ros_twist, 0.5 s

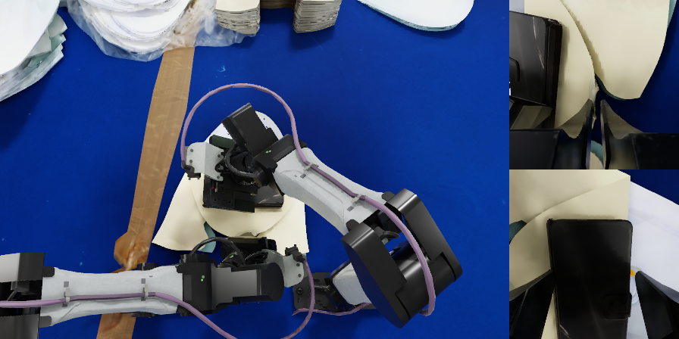R 214 36 41, 1 57 -82, 100 -2 0, 86. L 101 -3 34, 52 -45 -73, -85 -17 -50, 9. Camera 1 4 865, 28 -2 -96, 0 -100 2

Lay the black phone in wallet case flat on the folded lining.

right_twist: {linear: {x: 0.000, y: -0.001, z: 0.017}, angular: {x: 0.00, y: 0.00, z: 0.00}}
right_gripper: {position: 0.087}
left_twist: {linear: {x: 0.000, y: 0.000, z: 0.000}, angular: {x: 0.00, y: 0.00, z: 0.00}}
left_gripper: {position: 0.024}
